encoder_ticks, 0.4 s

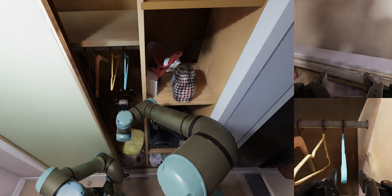R joints 127 -79 107 -44 126 -8, 538 81 1364, 98 0 21, 0 -100 0, 43. L joints 61 54 51 -217 -99 -34, 341 218 249, 25 -31 -92, -2 94 -33, 70. Camera -122 -42 1962, 69 0 -73, -3 -100 -2
3498,1152,3270,1553,3484,1957,43,2747,2663,2623,-425,920,1666,70

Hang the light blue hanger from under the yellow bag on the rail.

3553,1104,3329,1530,3537,1938,44,2747,2663,2623,-425,920,1666,70
